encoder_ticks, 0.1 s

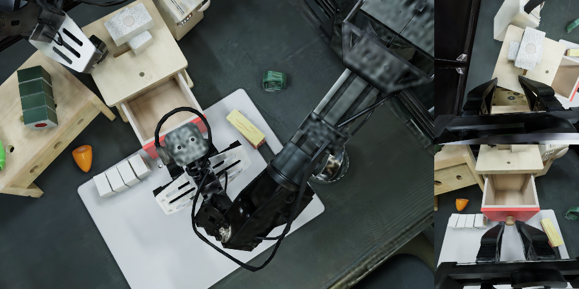R joints 16 33 -1 -47 83 128, 31 -30 63, 77 -5 -64, -7 -100 -1, 23. L joints 31 20 -5 -8 48 18, 255 2 120, 12 -42 -90, -96 -27 0, 49. Camera -119 -8 705, 19 -11 -98, -57 -82 -2
2231,2423,2036,1515,2993,3505,23,2401,2279,1995,1962,2595,2254,49

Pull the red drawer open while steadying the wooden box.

2237,2427,2033,1525,2995,3503,15,2400,2290,1992,1962,2599,2254,48
